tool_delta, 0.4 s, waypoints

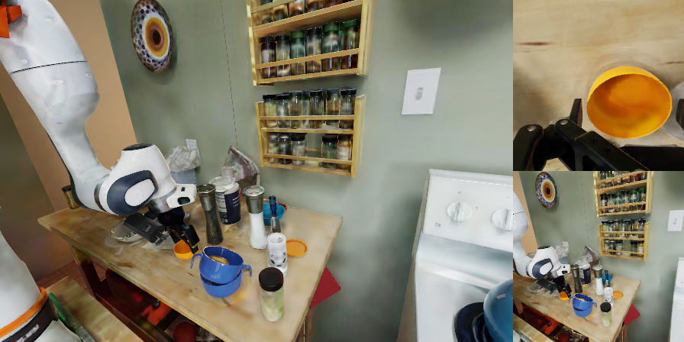R -253 436 572, 11 98 14, -79 0 61, 87. Camera 460, -3 34 94, 100 8 0

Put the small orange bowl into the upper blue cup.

R500500500500500500460
